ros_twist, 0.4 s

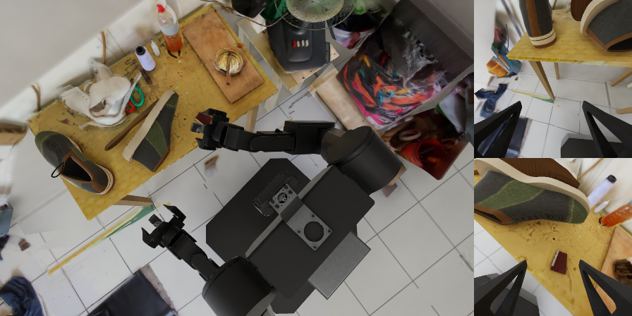R 523 -43 77, 75 19 -64, 46 -84 29, 85. L 423 289 21, 83 12 -54, 5 -99 -14, 99. Base. Camera 242 75 1106, 11 -12 -99, -72 -70 0

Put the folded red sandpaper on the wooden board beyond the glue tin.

right_twist: {linear: {x: 0.033, y: -0.049, z: -0.040}, angular: {x: 0.30, y: 0.33, z: -0.40}}
right_gripper: {position: 0.078}
left_twist: {linear: {x: 0.000, y: 0.000, z: 0.000}, angular: {x: 0.00, y: 0.00, z: 0.00}}
left_gripper: {position: 0.099}
cmd_vel: {linear: {x: 0.000, y: 0.000}, angular: {z: 0.000}}
